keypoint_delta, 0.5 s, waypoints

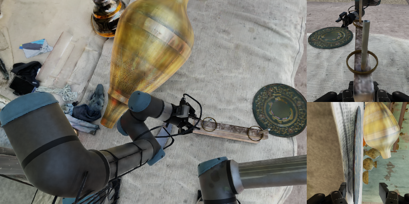R 675 1014 244, -70 7 71, -6 -100 3, 62. L 140 903 193, 75 64 -14, -18 0 -98, 34. Camera 1030, -5 95 31, 100 5 0

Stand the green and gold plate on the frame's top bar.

R498498502497439502504562498 L500500500506500533494500467
